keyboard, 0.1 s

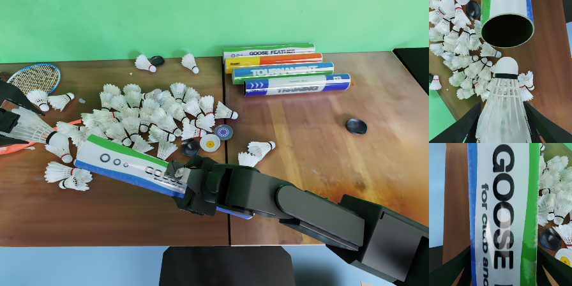R -87 413 146, -76 59 29, 26 -14 96, 63. L -328 254 195, 14 96 25, -35 29 -89, 51. Base. Camera 562, -3 85 52, 100 3 0

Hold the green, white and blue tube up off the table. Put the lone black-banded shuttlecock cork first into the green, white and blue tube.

R> x15 L> d3 f1 w2 i1 q1 x1
